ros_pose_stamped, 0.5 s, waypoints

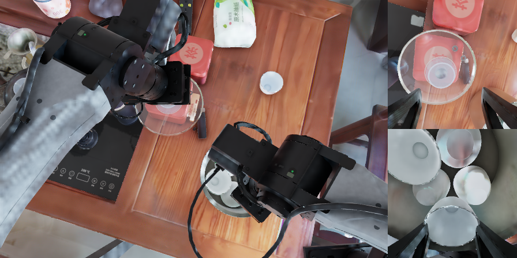R 169 -91 104, -8 -6 -100, 67 -74 0, 54. L 367 75 162, 23 -21 -95, -11 -97 19, 71. Camera 173 38 630, 24 -2 -97, -6 -100 1
right_pose: {position: {x: 0.1693, y: -0.0913, z: 0.1045}, orientation: {x: 0.932, y: 0.360, z: -0.046, w: 0.015}}
right_gripper: {position: 0.0535}
left_pose: {position: {x: 0.3672, y: 0.0752, z: 0.1618}, orientation: {x: 0.987, y: -0.046, z: 0.119, w: 0.103}}
left_gripper: {position: 0.0714}

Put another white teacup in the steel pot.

right_pose: {position: {x: 0.1675, y: -0.0936, z: 0.0946}, orientation: {x: 0.931, y: 0.360, z: -0.055, w: 0.021}}
right_gripper: {position: 0.0470}
left_pose: {position: {x: 0.3662, y: 0.0769, z: 0.1444}, orientation: {x: 0.991, y: -0.092, z: 0.098, w: 0.017}}
left_gripper: {position: 0.0716}
